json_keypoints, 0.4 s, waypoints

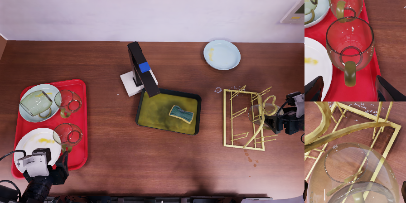R 333 -461 112, 51 32 -80, 36 -92 -14, 96. L 171 330 119, 79 7 -61, 8 -100 -1, 57. Camera 149 -1 707, 36 1 -93, 2 -100 0
{"right": {"points": [271.4, -498.6, 208.1, 312.1, -407.4, 120.1, 353.2, -514.2, 104.1]}, "left": {"points": [75.9, 321.5, 192.8, 173.6, 291.2, 119.2, 167.5, 368.0, 119.8]}}

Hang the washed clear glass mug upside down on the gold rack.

{"right": {"points": [268.6, -503.4, 225.2, 307.5, -413.9, 134.6, 347.4, -521.3, 119.4]}, "left": {"points": [76.0, 321.4, 192.9, 173.6, 291.5, 119.3, 167.6, 367.5, 119.9]}}
